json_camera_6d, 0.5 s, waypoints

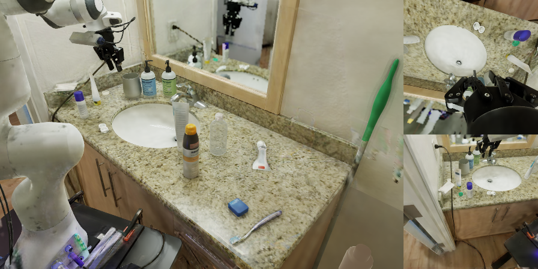R -348 -267 1158, 14 74 66, -86 -24 46, 43. Camera 650, 0 -83 -56
{"arm": {"position": [-0.348, -0.267, 1.158], "rotation": [-0.496, 0.629, -0.598, -0.856, -0.240, 0.457], "gripper": 0.043}}

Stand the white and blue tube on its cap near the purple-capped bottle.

{"arm": {"position": [-0.225, -0.210, 1.052], "rotation": [-0.914, 0.293, -0.282, -0.396, -0.487, 0.778], "gripper": 0.044}}
